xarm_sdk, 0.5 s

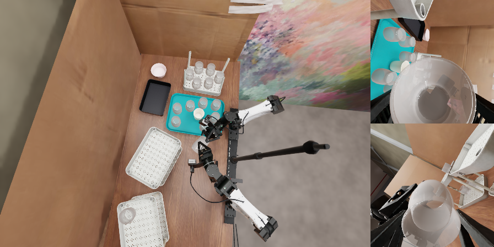R 228 -65 314, 61 76 20, 44 -11 -89, 60. L 247 -28 319, 47 -83 -30, 13 -26 96, 78. Camera 314 125 1310, 3 -27 -96, -99 -11 0
right.set_servo_cartesian([227.9, -65.2, 313.8, -77.2, -23.7, -43.9])
right.set_gripper_position(562)
left.set_servo_cartesian([246.9, -27.7, 319.1, 107.2, -0.6, 29.0])
left.set_gripper_position(739)

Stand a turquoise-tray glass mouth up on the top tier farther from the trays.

right.set_servo_cartesian([228.2, -64.6, 312.7, -77.3, -23.3, -43.7])
right.set_gripper_position(769)
left.set_servo_cartesian([247.4, -27.9, 319.8, 107.1, -0.6, 29.0])
left.set_gripper_position(488)
